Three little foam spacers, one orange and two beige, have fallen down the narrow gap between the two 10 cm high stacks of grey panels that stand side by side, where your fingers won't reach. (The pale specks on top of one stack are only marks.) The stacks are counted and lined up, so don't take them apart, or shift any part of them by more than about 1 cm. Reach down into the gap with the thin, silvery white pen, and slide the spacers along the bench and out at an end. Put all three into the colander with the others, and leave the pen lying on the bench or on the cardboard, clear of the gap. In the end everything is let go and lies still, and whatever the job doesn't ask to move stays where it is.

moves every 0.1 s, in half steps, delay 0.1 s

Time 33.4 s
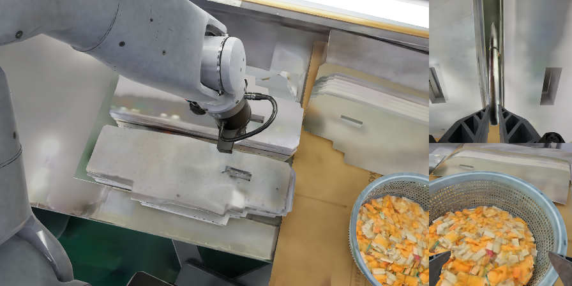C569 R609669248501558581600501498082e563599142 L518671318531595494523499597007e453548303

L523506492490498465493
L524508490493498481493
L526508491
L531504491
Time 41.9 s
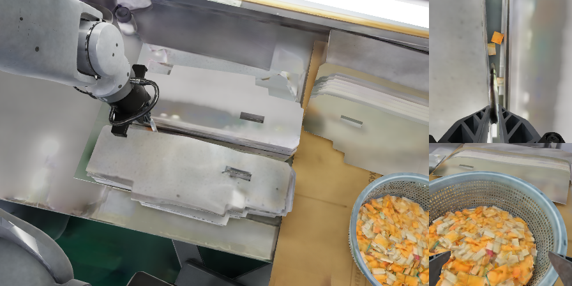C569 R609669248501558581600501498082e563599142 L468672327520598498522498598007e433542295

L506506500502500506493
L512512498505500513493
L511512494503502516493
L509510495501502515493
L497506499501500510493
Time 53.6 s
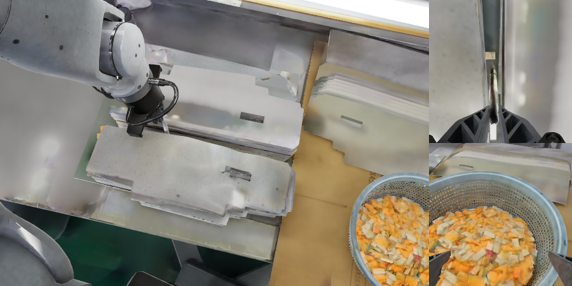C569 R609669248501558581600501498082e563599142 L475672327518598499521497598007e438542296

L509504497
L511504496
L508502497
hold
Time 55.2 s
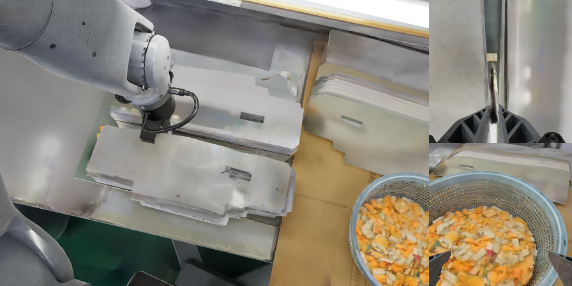C569 R609669248501558581600501498082e563599142 L477675326508600501522497598007e445542298

L467500507
L459500510
L455500509
L451498511
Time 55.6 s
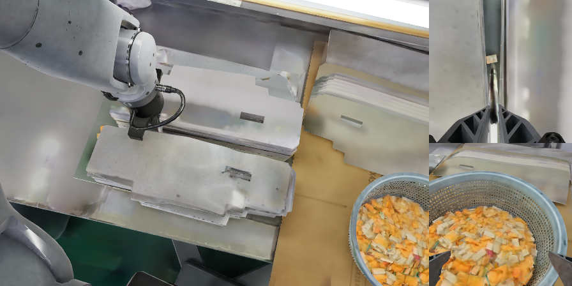C569 R609669248501558581600501498082e563599142 L471675328508600501522497597007e443542297

L448498509
L449500511
L451500512
L455500511
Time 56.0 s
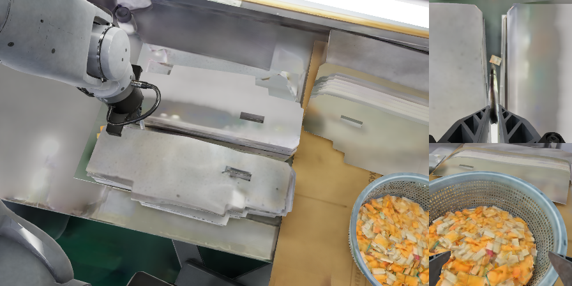C569 R609669248501558581600501498082e563599142 L461675330508600501522498597007e438542296

L460500507
L467500507
L480500505
L484500503
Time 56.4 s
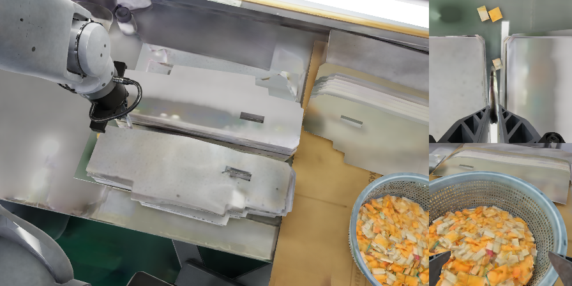C569 R609669248501558581600501498082e563599142 L455675331508600501522497598007e435542296

L482500502
L480500503
L484500503
L488500502
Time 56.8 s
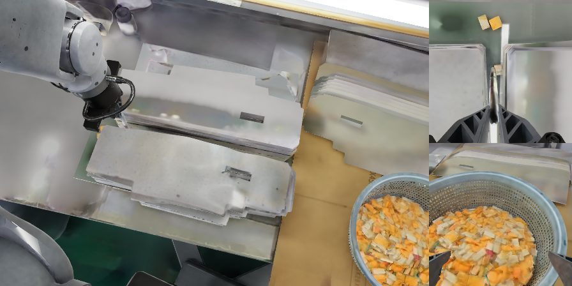C569 R609669248501558581600501498082e563599142 L451675332508600501522497598007e434542296

L488500502
L488500502
L488500502
L492500501
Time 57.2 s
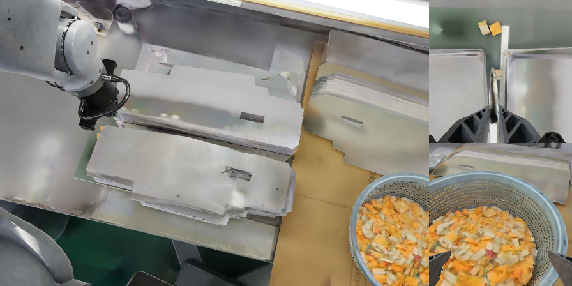C569 R609669248501558581600501498082e563599142 L449675332508600501522497598007e433542295

L494500500
hold
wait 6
L504492499501500504493
L508482499502500506493
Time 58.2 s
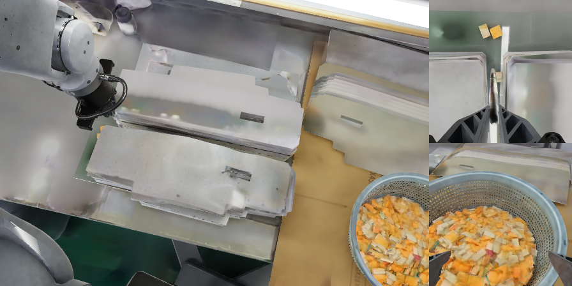C569 R609669248501558581600501498082e563599142 L448675332507600501521498598007e433542295

L527484499502502506493
L535492498502502506493
L535498497
L528500497501502504493
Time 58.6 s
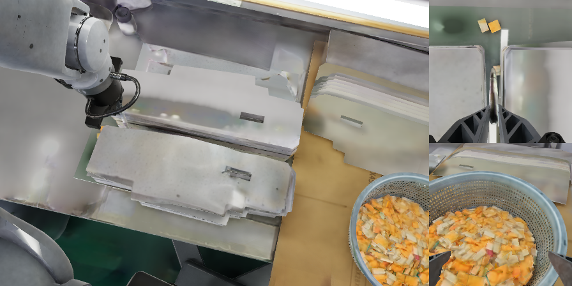C569 R609669248501558581600501498082e563599142 L453672332503600502521497598007e437540294

L522500497
L520500495
L515502499
L513504500501500502493
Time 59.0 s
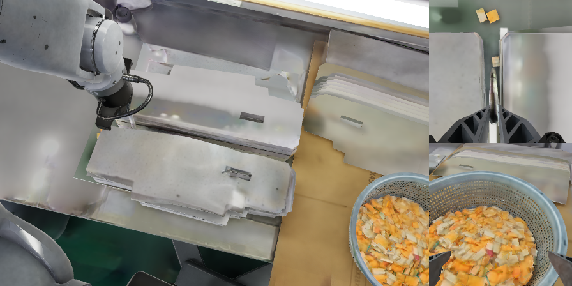C569 R609669248501558581600501498082e563599142 L457672332502600502522497598007e439540294

L511504501
L511504501501500504493
L511504501
L510504499
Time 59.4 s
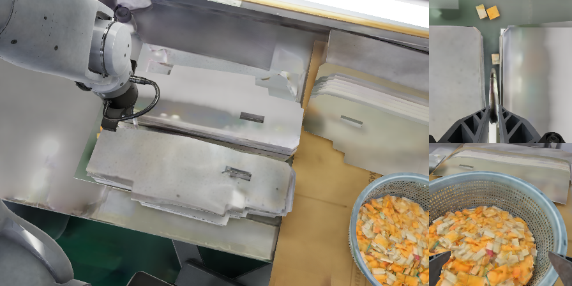C569 R609669248501558581600501498082e563599142 L459673331500600503521497598007e441540295

L506502500
hold
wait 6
L496506501
L495510504501500502493
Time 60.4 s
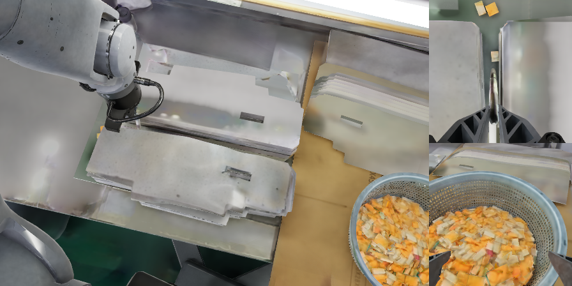C569 R609669248501558581600501498082e563599142 L460674331500600503522497598007e442540296

L491508503
L486502503
L480500505
L479500505
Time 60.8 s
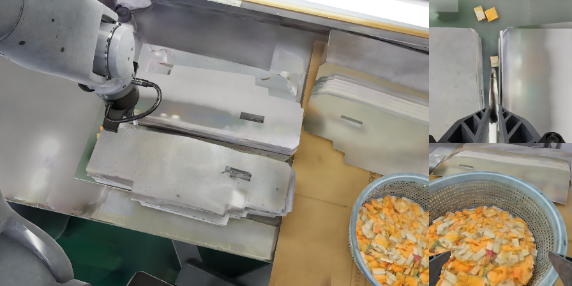C569 R609669248501558581600501498082e563599142 L458675332499600503522497598007e442541296

L476500504
L478500503
L486500503
L488498502
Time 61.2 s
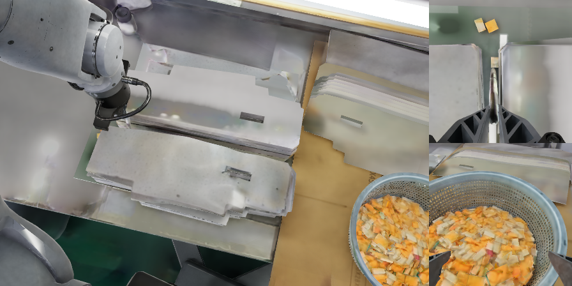C569 R609669248501558581600501498082e563599142 L454675333499600503522497598007e440541296

L486498503
L486500503
L492500501
L492500501
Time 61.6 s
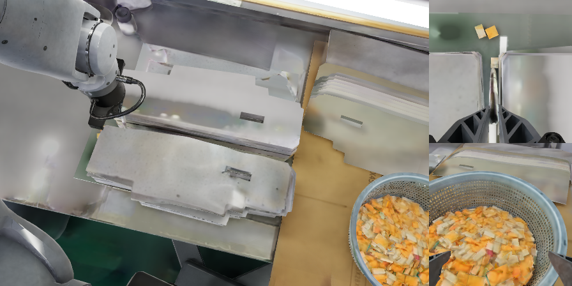C569 R609669248501558581600501498082e563599142 L451675333499600503522497598007e439541296

L491500503
L488500502
L490500501
L492500501
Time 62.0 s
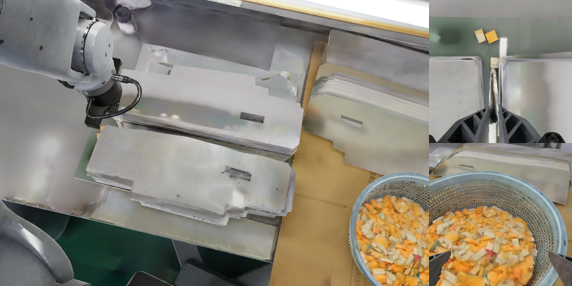C569 R609669248501558581600501498082e563599142 L450675334499600503522497598007e439541296

L496498501
hold
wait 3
L496500501
L493500504
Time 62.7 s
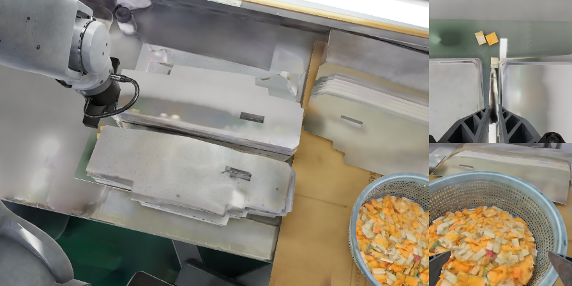C569 R609669248501558581600501498082e563599142 L449675334499600503522497598007e438541296

L487500505
L481500507
L479500507
L484500508
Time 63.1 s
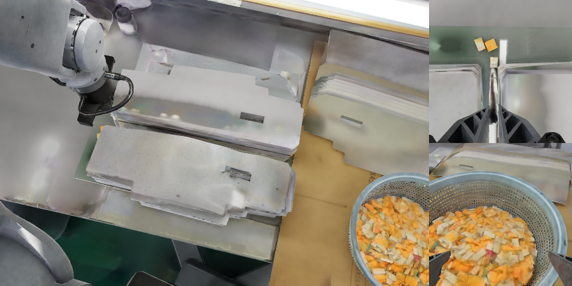C569 R609669248501558581600501498082e563599142 L446675335499600503522497598007e437542296

L487500505
L489500506
L491500505
L491502505
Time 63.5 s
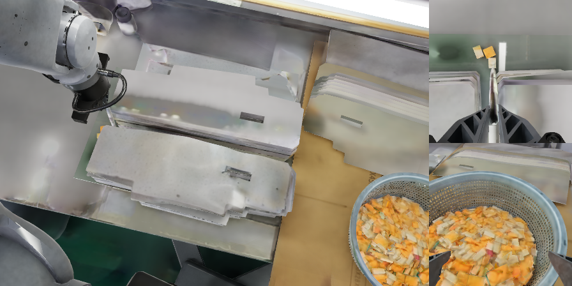C569 R609669248501558581600501498082e563599142 L444675336499600503522497598007e436542296

L491502505
L491500505
L495500504
hold
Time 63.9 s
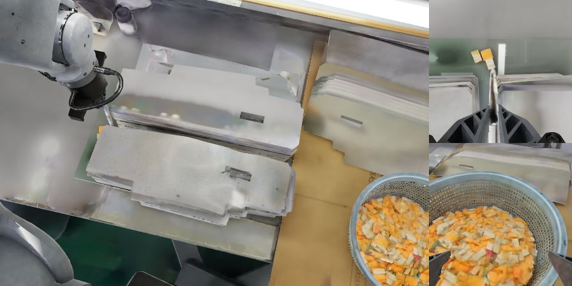C569 R609669248501558581600501498082e563599142 L442675337499600503522497598007e436542297

hold
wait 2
L502496495
L507490489
L500492481
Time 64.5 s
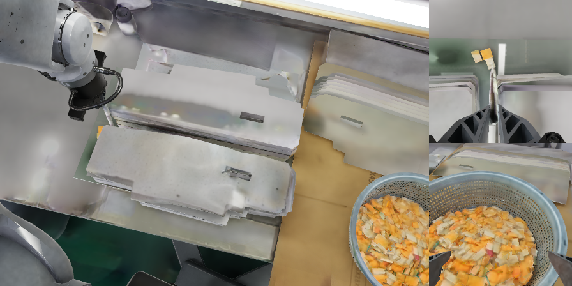C569 R609669248501558581600501498082e563599142 L442674337499600503522497598007e435542296

L492498477
L487506481
L485508488
L480506492
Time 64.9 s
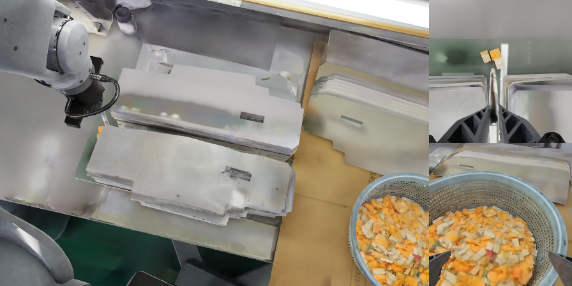C569 R609669248501558581600501498082e563599142 L441674334499600503522497598007e435541295

L477502493
L477500495
L479500495
L482500489
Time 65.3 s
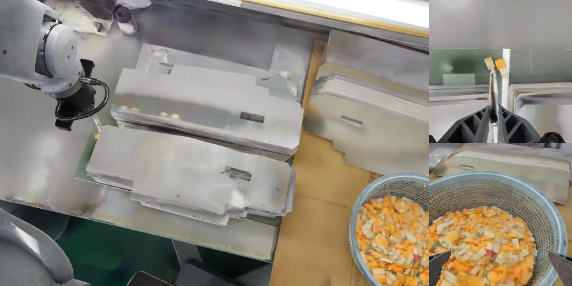C569 R609669248501558581600501498082e563599142 L436675332499600503522497598007e433541294

L485500488
L490500489
L501488496
L508478499
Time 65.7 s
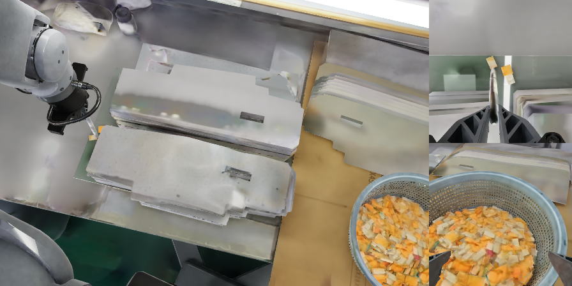C569 R609669248501558581600501498082e563599142 L434675330499600503522497598007e432540293

L508482504
L503492501
hold
hold
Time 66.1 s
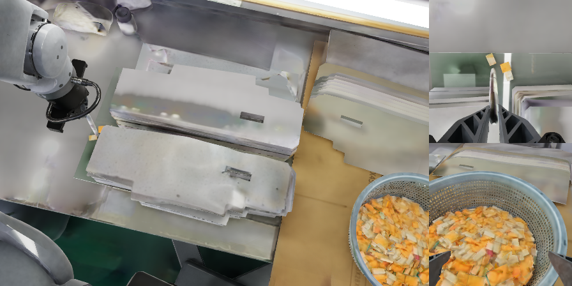C569 R609669248501558581600501498082e563599142 L434672331499600503522497598007e432539292

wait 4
L478502503498492511493
L454504507495482523493
L447504512496480527493
L447504512497480528493
L446506510495482529493
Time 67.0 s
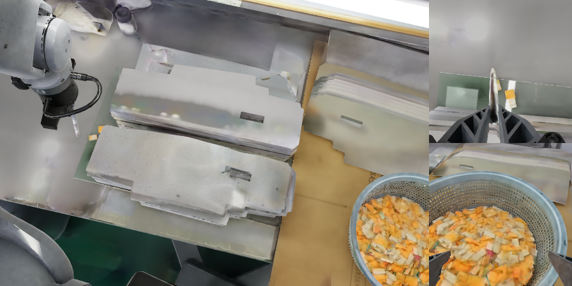C569 R609669248501558581600501498082e563599142 L425673332483599499509502600007e437540295

L448508509495482529493
L448510509497480528493
L450512509496480527493
L448518509495480527493
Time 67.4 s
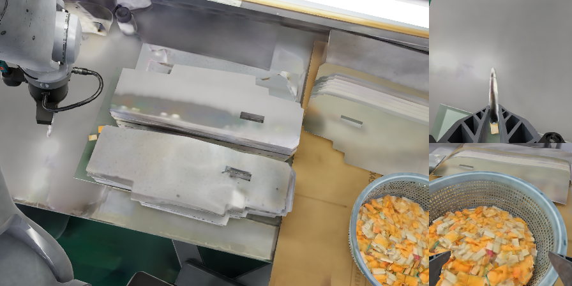C569 R609669248501558581600501498082e563599142 L414674333464593493492505600007e443546301

L444522511495482529493
L444528511495482529493
L446530508497480528493
L446532508497480528493
